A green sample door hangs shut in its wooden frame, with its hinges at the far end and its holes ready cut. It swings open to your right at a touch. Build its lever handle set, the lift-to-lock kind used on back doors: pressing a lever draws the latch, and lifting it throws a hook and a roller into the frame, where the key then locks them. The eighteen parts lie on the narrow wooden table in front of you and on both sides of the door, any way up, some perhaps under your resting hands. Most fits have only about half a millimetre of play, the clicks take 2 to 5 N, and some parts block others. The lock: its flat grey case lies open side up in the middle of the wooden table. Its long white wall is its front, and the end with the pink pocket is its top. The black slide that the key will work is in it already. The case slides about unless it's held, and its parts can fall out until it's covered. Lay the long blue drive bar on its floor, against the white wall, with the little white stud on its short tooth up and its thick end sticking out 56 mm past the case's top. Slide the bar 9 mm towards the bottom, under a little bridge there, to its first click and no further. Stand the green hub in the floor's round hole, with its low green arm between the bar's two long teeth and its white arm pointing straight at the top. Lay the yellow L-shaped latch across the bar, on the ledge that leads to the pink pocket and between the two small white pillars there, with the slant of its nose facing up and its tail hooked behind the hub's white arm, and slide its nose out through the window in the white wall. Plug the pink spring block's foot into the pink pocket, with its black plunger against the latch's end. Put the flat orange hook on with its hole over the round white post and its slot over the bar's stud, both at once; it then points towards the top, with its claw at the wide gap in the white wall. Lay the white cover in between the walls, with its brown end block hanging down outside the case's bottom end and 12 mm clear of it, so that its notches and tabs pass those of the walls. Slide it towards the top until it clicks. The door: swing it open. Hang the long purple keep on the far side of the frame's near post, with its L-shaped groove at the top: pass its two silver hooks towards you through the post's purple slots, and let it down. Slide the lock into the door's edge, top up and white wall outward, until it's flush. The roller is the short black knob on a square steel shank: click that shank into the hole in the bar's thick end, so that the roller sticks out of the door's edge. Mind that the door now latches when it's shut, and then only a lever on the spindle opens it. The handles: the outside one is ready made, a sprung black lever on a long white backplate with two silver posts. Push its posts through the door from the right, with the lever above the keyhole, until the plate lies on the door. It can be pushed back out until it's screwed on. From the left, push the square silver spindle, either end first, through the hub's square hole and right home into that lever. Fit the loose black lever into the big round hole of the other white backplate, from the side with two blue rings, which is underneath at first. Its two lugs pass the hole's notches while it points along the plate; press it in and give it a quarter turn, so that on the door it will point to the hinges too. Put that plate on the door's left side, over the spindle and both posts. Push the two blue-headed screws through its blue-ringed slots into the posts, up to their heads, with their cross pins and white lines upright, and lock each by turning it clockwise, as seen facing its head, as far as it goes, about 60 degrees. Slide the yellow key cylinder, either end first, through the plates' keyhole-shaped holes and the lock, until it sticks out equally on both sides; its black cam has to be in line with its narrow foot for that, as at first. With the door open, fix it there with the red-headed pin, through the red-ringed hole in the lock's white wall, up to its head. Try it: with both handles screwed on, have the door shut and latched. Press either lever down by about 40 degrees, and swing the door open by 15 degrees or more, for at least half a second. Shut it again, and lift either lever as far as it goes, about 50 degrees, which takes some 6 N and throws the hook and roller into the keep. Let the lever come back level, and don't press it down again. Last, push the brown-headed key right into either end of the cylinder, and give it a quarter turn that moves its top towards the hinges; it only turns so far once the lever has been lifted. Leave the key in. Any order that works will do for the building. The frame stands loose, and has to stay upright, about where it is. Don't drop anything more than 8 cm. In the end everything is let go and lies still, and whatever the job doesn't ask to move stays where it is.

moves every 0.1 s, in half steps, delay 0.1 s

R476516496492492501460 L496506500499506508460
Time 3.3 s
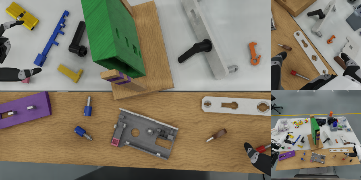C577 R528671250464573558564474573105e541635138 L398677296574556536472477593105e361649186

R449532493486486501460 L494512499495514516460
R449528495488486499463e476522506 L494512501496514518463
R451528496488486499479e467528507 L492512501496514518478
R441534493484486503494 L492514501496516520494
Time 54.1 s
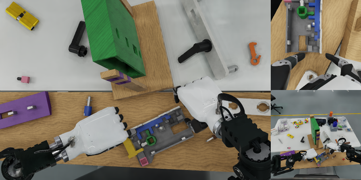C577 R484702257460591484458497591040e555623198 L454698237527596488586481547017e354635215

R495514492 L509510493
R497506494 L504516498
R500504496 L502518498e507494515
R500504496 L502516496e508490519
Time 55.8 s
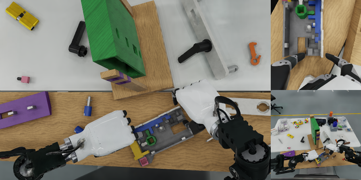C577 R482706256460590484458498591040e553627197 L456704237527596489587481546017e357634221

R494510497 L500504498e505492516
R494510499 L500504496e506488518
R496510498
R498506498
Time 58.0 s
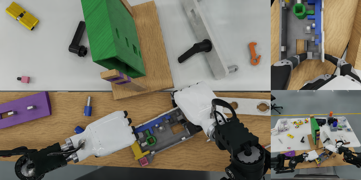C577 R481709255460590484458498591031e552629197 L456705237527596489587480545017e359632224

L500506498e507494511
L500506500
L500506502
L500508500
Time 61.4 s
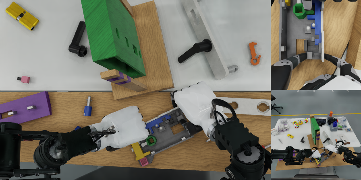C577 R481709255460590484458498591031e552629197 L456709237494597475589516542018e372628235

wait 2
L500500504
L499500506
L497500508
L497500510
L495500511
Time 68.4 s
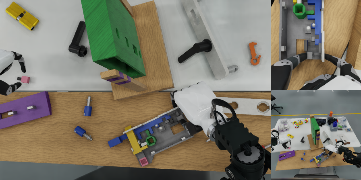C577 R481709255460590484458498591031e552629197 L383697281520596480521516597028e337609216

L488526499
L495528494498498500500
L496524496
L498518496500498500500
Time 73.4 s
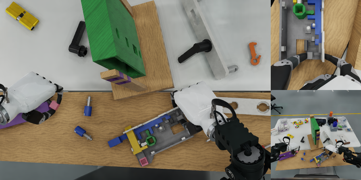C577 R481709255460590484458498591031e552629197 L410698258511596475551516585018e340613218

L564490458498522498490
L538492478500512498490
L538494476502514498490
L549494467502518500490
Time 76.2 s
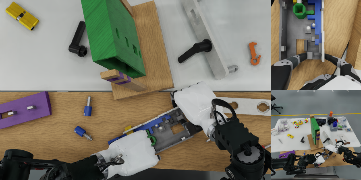C577 R481709255460590484458498591031e552629197 L462703222496596473590516542017e373641223

L502514498
L502512500
L502506498
hold
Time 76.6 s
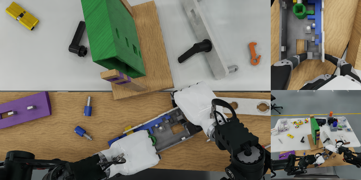C577 R481709255460590484458498591031e552629197 L462705222496596472589516542017e373642221

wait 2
L500504498
L500508498500496500490
L500508498500494502490
L500508498500494500490
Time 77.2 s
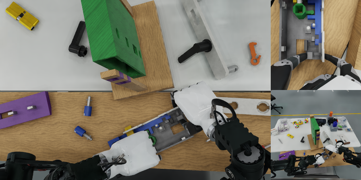C577 R481709255460590484458498591031e552629197 L462706222496596472588516544017e373643220

L500504500e501510484
Le499508488
hold
hold
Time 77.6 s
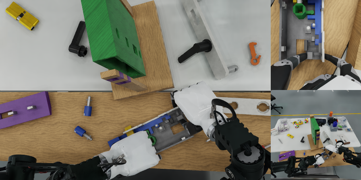C577 R481709255460590484458498591031e552629197 L462707222497596472588516545017e373645218

hold
L502502500
L502502500500498500490
L500504500
L500506502
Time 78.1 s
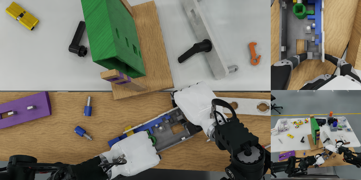C577 R481709255460590484458498591031e552629197 L463707222497596472588516546017e374645218

L500506500
L500506498e501508488
L500506498e501508486
L500506498
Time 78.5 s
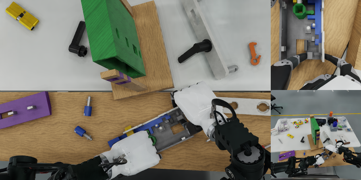C577 R481709255460590484458498591031e552629197 L462708222497596472587516546017e374645217

L500506500
L500506500
L500506500
L500506500
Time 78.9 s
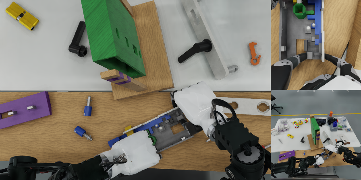C577 R481709255460590484458498591031e552629197 L462709222497596472587516546017e374646216

L500504500
L500500500
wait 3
L500500500500500500517
L500500500500500500517
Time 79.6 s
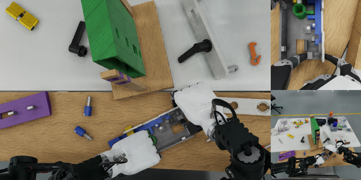C577 R481709255460590484458498591031e552629197 L463709222497596472587516546017e374646216

L500500500500500500512
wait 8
L500498500
L500494500
L500486502
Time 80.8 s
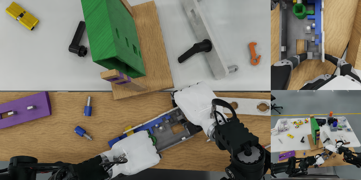C577 R481709255460590484458498591031e552629197 L463709222497596472587516546022e374646216

L500482502
L501460506498496498500
L499440510493490495500
L498456518487480489474
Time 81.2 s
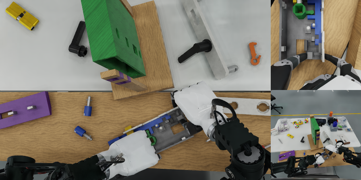C577 R481709255460590484458498591031e552629197 L463701223500595469586516548023e372646216

L494482519483472488474
L492496519481470488500
L491498517479470488500
R501500492500514500490 L492498519479470488500
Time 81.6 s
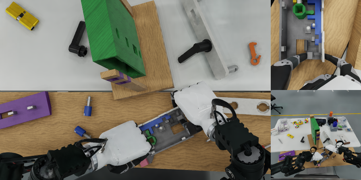C577 R481709255460590484458498591031e552629196 L462697227516589458576516563000e369647211

R505500484500528500490 L492498519479470488500
R506502475498534502490 L490500519479470488500e494514458
R504502474498534502490 L490500519479470488500e498516456
R504500474498532500490 L493500515479470488500
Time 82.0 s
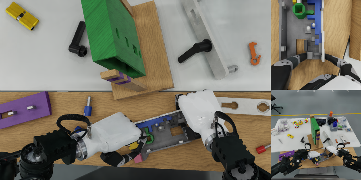C577 R483709252458591494480498598031e552632191 L460697232534580450563521575000e367649204

R502500474498532502490 L493500517479470488500
R502500476500534502490 L491500517479470488500
R500502474498534502490 L492500519479470488500
R498502474498534502490e453560400 L492500519479470488500
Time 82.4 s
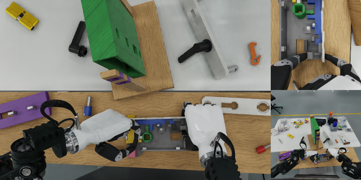C577 R485709248458591504505497600031e548638181 L459696236552567448548528583000e367650198

R498500474498532502490e411582343 L492500519479470488500
R488524439489534507490 L492498519479470488500
R478522438489534509490 L492498519479470488500
R481508468495520507519e421520429 L492498521479470488500
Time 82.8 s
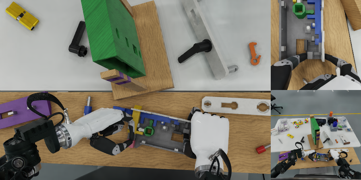C577 R487708246462591516528495596031e535648161 L457695240569554452532537587000e367652193

R480506480495506507519 L490498523479470490500
R494500497500502504514 L490494527481470490500
R500500498500500502506 L491492529481470488500
L489492531479470488500e492496501
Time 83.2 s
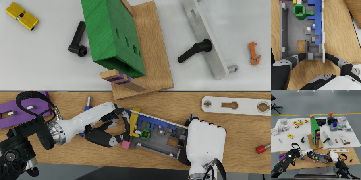C577 R485709243459590515531498595037e527649154 L455693246583540461517548586000e369653189

L489492535479468488500e485494509
Re489502493 L488492539481470490500
Re487502491 L488490539481472488500
R494500497 L486484543479470488500
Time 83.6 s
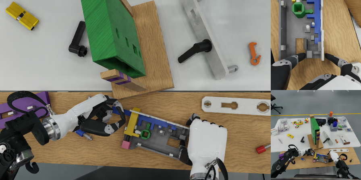C577 R485709243460590515531498595038e527649154 L453691254593526476504560580000e367652191

L486484545479470488500e473486533
L487482551481472490500
L485482556481472492500
L485478558481472490500
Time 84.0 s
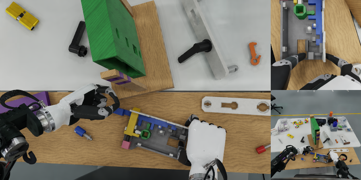C577 R485709243459590515531498595038e526650153 L450687265599514495493573568000e364650196

L483478560481472490500
L484476562481472490500
L484476564483472490500
L484476564483472490500
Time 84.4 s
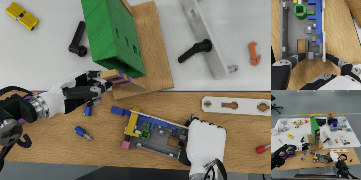C577 R485709243459590515531498595038e526650153 L446682277599506514487583554000e362646204

L484476562481472490500e494480541
L490484539489484495500e489480533
L495486533494488497500
L495488537489484495500
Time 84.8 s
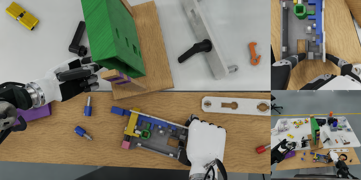C577 R485709243459590515531498595038e526650153 L444679287596503528485589543000e361643211

L497484536489484493500
L496488526493488495500e494482525
L506494518498494498500e492478527
L509500513
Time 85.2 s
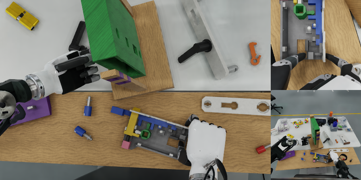C577 R485709243459590515531498595038e526650153 L444677292593501537485592536000e362642214

L513498509500500500500
L513500507
L511500507e496482522
L511500507498498500500e492476525
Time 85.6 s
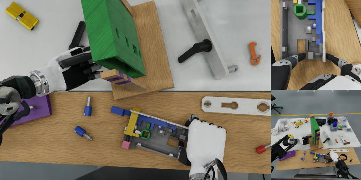C577 R485709243459590515531498595038e526650153 L447677293593500537486592535000e363640217

L505500510
L507500505
L504500504
Le497492508
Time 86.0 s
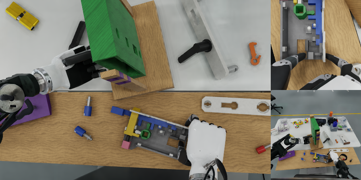C577 R485709243459590515531498595038e526650153 L448677294593501537485592535000e363638221

Le495490507
hold
hold
hold
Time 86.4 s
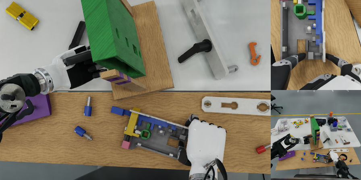C577 R485709243459590515531498595038e526650153 L448677294593501537485592535000e363637222

R500498500 L510500501
R500494500 L520500500
R500488500 L528500499
R502484500 L528500501
R513464507500500498500 L528500503e512488523
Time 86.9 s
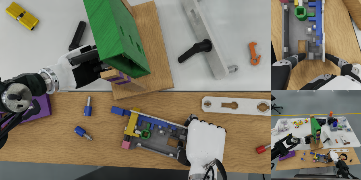C577 R485706243459590515531498595038e526649153 L453677295593501537485592535000e365637223

R523444512500498496500 L526498504e510484525
R536456525502492496531 L521498506
R547478532500488496531 L521498506
R558484537499488492515 L519500506
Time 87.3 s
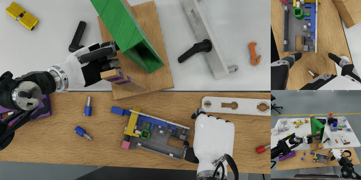C577 R492699248461591512527498596063e529649154 L457677296593501537485592535000e368636226

R558484541501486490505 L517500507
R558488543501484490500e529494531 L517500507
R558488543501486490500e523494530 L517498507e510486517
R550492542499484492500 L517498509e510484519
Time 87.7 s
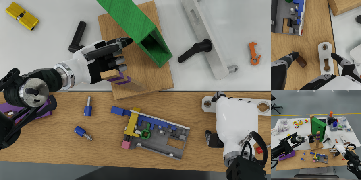C577 R503696256465593509516497599064e536647161 L461677297593501538485593535000e371636228

R555492549501480488500 L515498511
R557490551501482486500 L515498511
R553492555501482488500 L511498505
R552494560501482488500 L504500502
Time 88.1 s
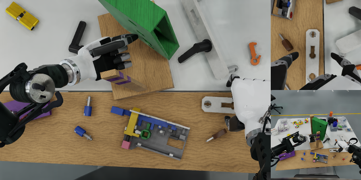C577 R512695265470595504502497600064e543643171 L463677299593501537484592535000e373634230

R551496558501484488500 L502500500
R548498562501486490500
R544502566501486490500 Le495488509
R540500567503488492500 Le495486511
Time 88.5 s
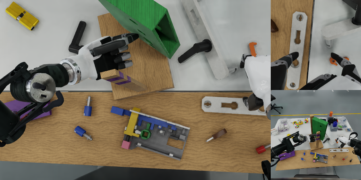C577 R521697276477597500490498599064e548639183 L463677299593501538485593535000e374634231

R538502569503492492500
R534508565501494494500
R523504558502494496500
R516500543e498474548
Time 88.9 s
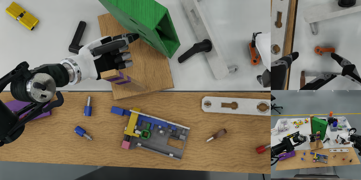C577 R528699287481598499484498599064e548635194 L463677299593501537485592535000e373633232

R507510528502498498500e497482534
R510516519
R501520510
R497518506
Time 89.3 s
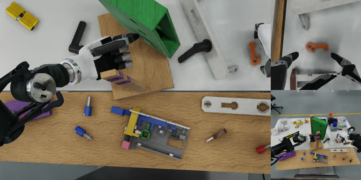C577 R528702290482598499483498598064e546633200 L463677299593501537485592535000e373632232

R499514506
R498512504 Le497490506
R498510504500498500500 Le497490508
R498510504e499490512
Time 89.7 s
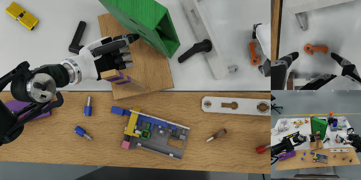C577 R528705291482598499482498598064e544633202 L463677299593501537485592535000e373632232

R498510504e499490512
R507504509
R507502505
hold
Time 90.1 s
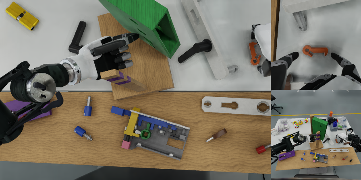C577 R528707291482598499482498598064e544632203 L463677299593501537485592535000e373631233

hold
hold
R500506502
R498512500
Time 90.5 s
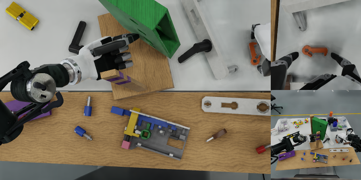C577 R528708292482598499482498598064e543632203 L463677299593501537485592535000e373631233

R496514498
R496512500
R498512500
R498510500
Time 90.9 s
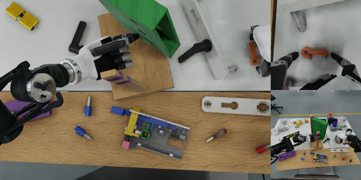C577 R527710291482598499482498598065e542633204 L463677299593501537485592535000e373631233

R498510500
R498506500500500500485
R500502500500500500485
R500500500500500498460
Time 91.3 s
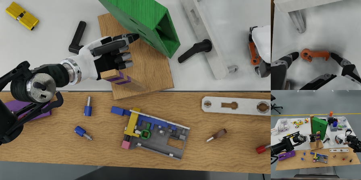C577 R527712291482598499482498598056e541633205 L463677299593501537485592535000e373631233

R500500500500500498460
R500500500500500500460
R502500498500500500460
R502500500500500500460
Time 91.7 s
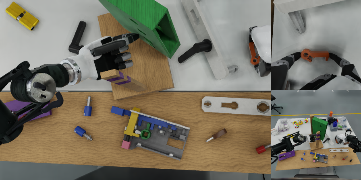C577 R527712291482598499482498598055e542633204 L463677299593501537485592535000e373631233

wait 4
R498470498
R496440496500498502490
R480430476497488510490
R464436453491482515490
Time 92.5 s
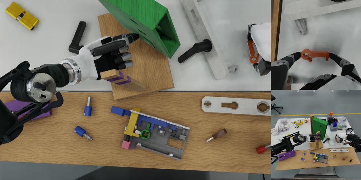C577 R524702290478598497478498598055e547631201 L463677299593501537485592535000e373631233

R452442440490478519490
R450444436492474521490
R455456444493476517490
R460468453493480513490
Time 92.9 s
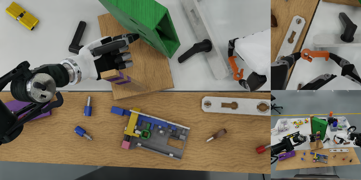C577 R512690278466593486462500592055e553628196 L463677299593501537485592535000e373631233

R458472458495482511490
R454480456499482506490
R448488455500480504490
R448492455498478504490
